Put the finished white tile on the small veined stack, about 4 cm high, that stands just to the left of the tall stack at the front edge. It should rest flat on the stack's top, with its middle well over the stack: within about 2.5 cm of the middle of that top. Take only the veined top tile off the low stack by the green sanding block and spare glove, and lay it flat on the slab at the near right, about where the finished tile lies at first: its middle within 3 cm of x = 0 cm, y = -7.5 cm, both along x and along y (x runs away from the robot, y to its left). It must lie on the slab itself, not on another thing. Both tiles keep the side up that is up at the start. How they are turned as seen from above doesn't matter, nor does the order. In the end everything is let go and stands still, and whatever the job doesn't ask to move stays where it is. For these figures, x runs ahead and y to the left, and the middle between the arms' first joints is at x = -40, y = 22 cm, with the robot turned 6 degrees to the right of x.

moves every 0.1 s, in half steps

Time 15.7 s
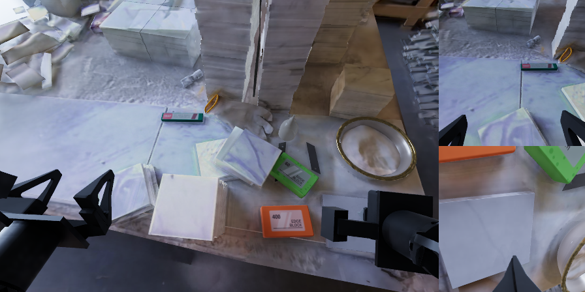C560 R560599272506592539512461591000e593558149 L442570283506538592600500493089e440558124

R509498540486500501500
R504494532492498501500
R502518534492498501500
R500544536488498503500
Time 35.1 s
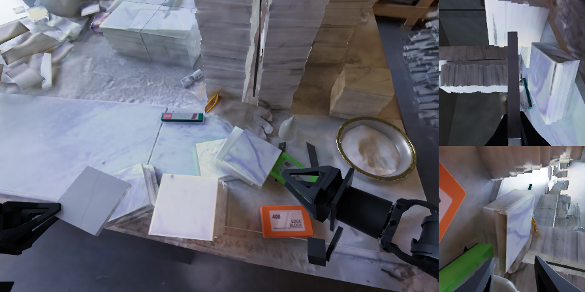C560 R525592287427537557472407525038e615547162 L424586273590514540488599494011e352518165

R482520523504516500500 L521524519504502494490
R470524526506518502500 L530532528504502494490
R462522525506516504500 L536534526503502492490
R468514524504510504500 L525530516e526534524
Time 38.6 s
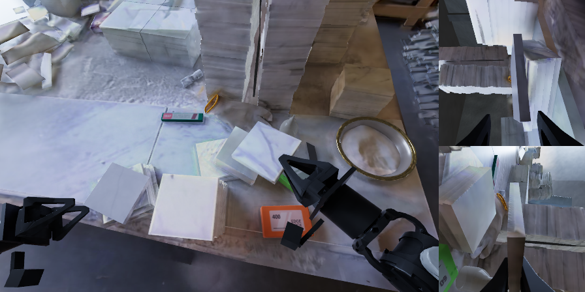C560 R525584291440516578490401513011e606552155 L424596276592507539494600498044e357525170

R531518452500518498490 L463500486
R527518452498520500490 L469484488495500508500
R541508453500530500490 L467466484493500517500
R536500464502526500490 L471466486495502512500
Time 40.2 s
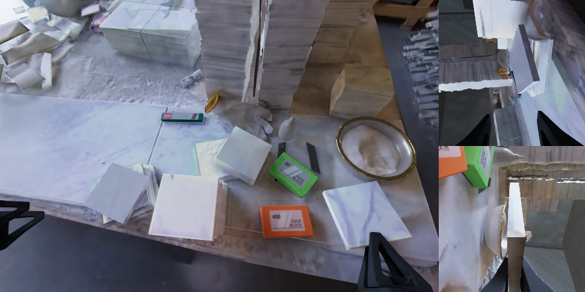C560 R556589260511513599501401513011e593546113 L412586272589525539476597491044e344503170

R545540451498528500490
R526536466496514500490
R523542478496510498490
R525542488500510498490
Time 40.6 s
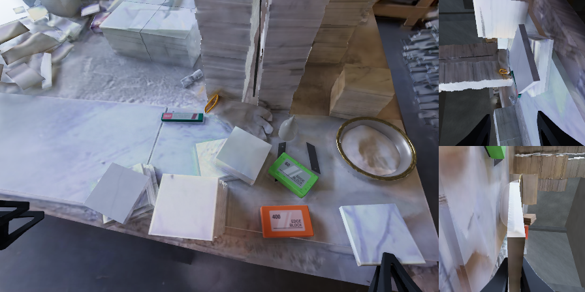C560 R563596254522515596503401514011e586546108 L412586272589525539476597491044e344503170

R527544490500512498490e462512495
R511542491498506498490e464512496
R500534494500502500490
R498522496
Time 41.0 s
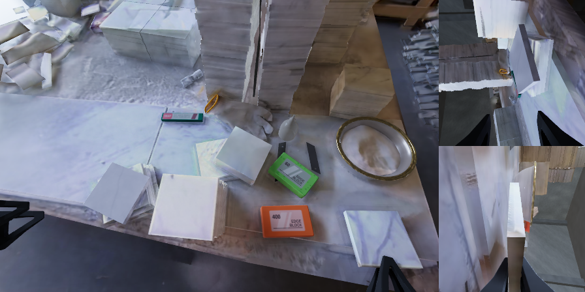C560 R565604253526515595504401515011e580548108 L412586272589525539476597491044e344503170

R502520498
R500518500
R500518500
R498514498
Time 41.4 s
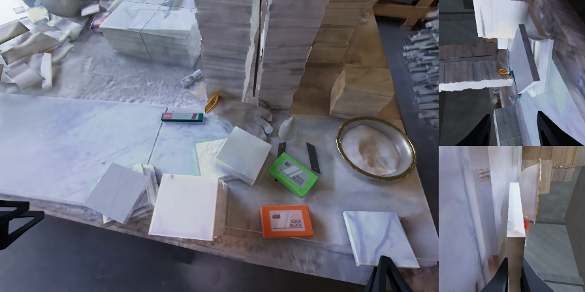C560 R566606253527514595504401513011e579549108 L412586272589525539476597491044e344503170

R496514498494500500514
R498518498490500501500
R498520498488500501509
R498516498488500501500
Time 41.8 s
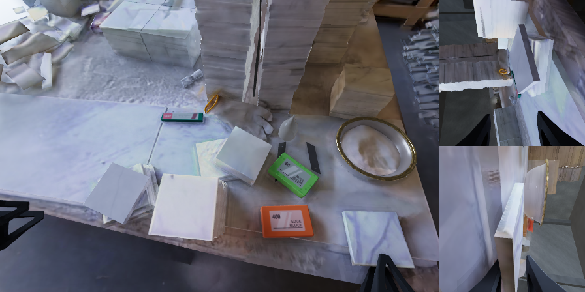C560 R566608254527519595505402518022e579549109 L412586272589525539476597491044e344503170

R498516500488500503510
R500516500488500503510
R498516498492500501506
R500516494494500498500
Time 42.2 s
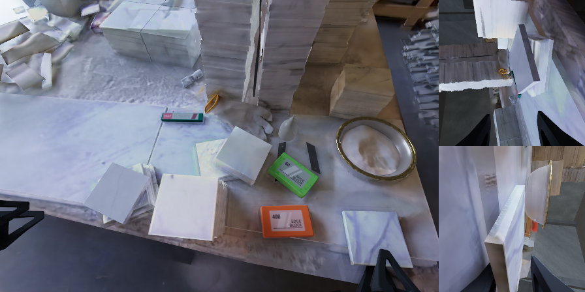C560 R566607255526521594506402520031e580550110 L412586272589525539476597491044e344503170

R499516490494500498500
R499516490494500500500
R499518490494500500500
R499518490494500498500
R500512494
R498508496
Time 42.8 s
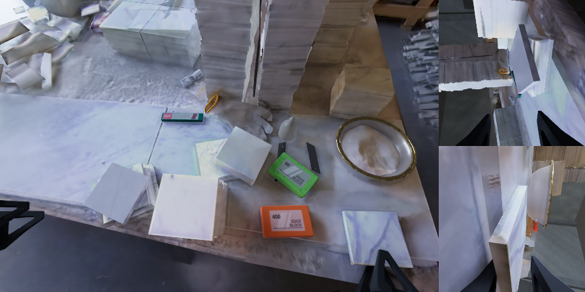C560 R566608255527522594506402521031e580550110 L412586272589525539476597491044e344503170

R500504496
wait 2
R495502484
R492500468
R489502459498496502495
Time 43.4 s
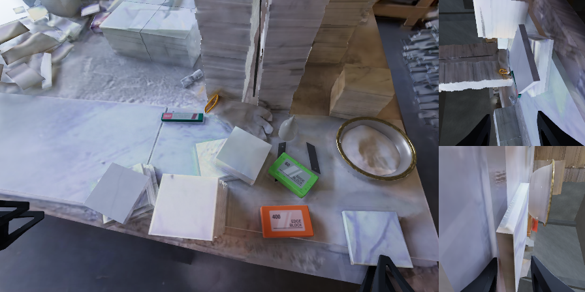C560 R565608252527522594505402521030e581548108 L412586272589525539476597491044e344503170

R491506458498490502495
R498504472498480500480
R507502485498474500483
R512496499500476500483
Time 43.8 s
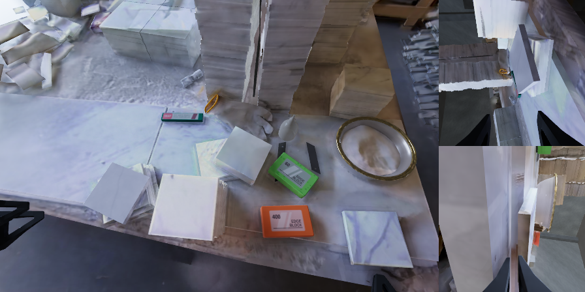C560 R565610246513524596503403524004e588543105 L412586272589525539476597491044e344503170

R513496509502480500492
R505496522502490500500
R504496534
R501494540e508516532
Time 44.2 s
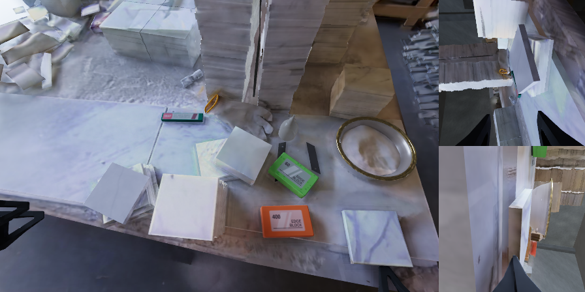C560 R566608250507523597501403523000e593543108 L412586272589525539476597491044e344503170

R501498540e506516532
R502500528
R505500516
R501494488
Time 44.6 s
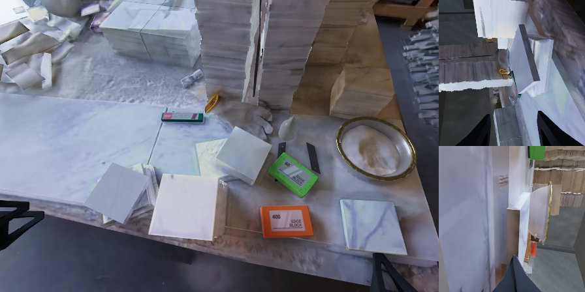C560 R566608255507523597501403523000e594544111 L412586272589525539476597491044e344503170

R500488466
R499476458490500501517
R495468458480500501517
R494452468478498503531
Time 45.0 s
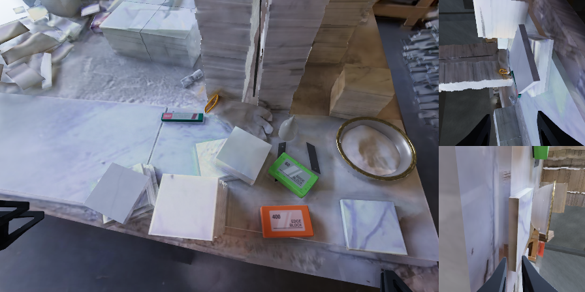C560 R565605247507533594502406533019e599538106 L412586272589525539476597491044e344503170

R500446474478498503520
R500448476478498501526e564452500
R498452476480500501518e563454506
R497470486490498501509
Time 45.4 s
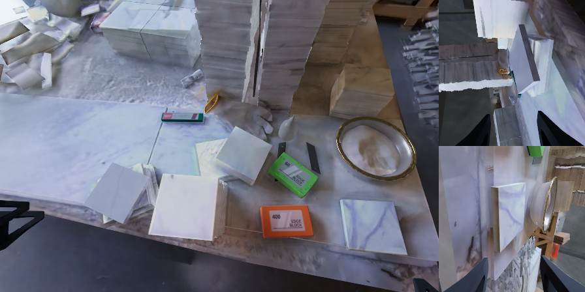C560 R566596243507545589503411545048e609531106 L412586272589525539476597491044e344503170

R498488494
hold
hold
hold
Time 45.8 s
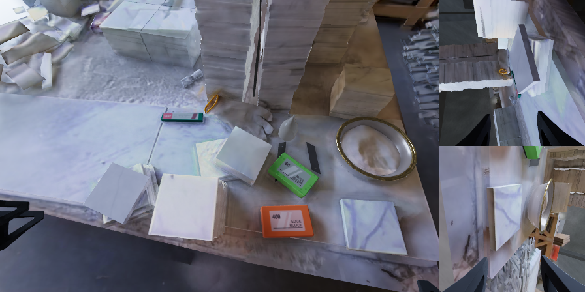C560 R566594243506546589502411546049e611529106 L412586272589525539476597491044e344503170

hold
hold
hold
hold
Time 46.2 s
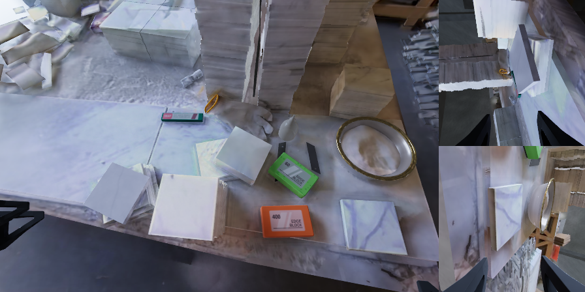C560 R566594243506546588503411546049e611529106 L412586272589525539476597491044e344503170

hold
hold
hold
hold
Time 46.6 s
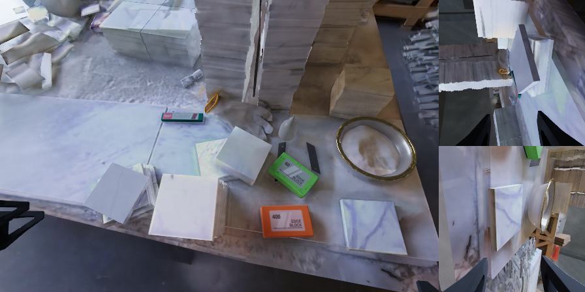C560 R565594243506546588503411546049e611529106 L412586272589525539476597491044e344503170

hold
hold
hold
hold
